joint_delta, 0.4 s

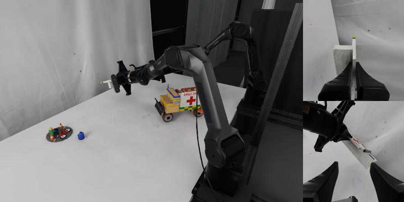R joints 27 115 -63 -19 -33 -8, 475 -16 182, 78 58 -23, 62 -68 38, 55. L joints -21 126 -85 -36 -19 -60, 585 101 161, 93 -17 -33, 32 -7 94, 5. Camera -47 715 497, 50 -73 -47, -83 -56 0

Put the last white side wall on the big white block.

R471528482480476329501 L491499504508491497495
